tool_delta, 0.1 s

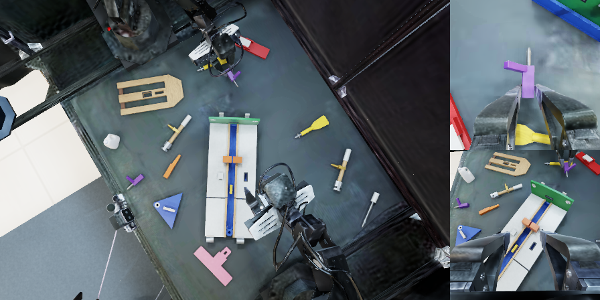R 67 635 -18, -45 71 54, 83 11 54, 39. L 6 809 313, 40 74 -54, -81 1 -59, 13. Camera 863, 0 100 9, 100 0 0

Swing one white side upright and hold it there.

R501503515512506495499 L517515495487502520487
